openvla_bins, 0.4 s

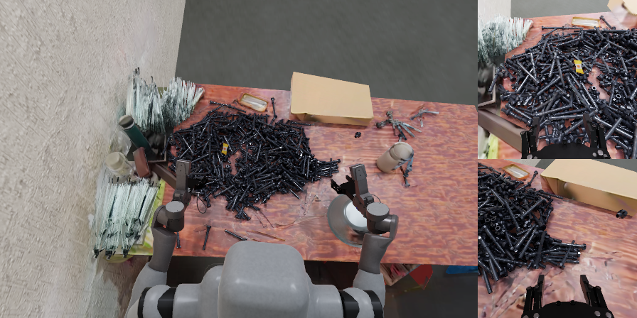R 407 85 1190, -18 -41 90, 96 -25 7, 56. L -173 68 1187, 17 -45 88, 98 14 -12, 70. Camera 1217, -1 -45 -89

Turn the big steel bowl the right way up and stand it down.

132 130 130 127 128 128 205 128 128 128 128 128 128 255
